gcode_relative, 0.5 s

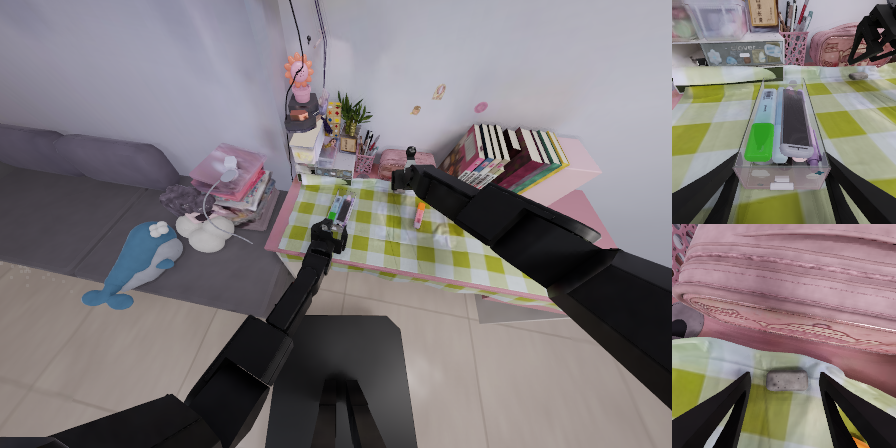R 724 -226 51, 57 0 -82, 0 -100 1, 62. L 543 30 35, 92 -30 -25, -31 -95 0, 71. Base. Camera 216 25 598, 51 0 -86, 1 -100 0

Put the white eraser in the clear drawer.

T1 G91 G1 X-2.6 Y-3.5 Z-17.1 A-0.1 B0.2 C0.2 S62.8
T2 G91 G1 X0.0 Y0.0 Z0.0 A0.0 B0.0 C0.0 S59.9
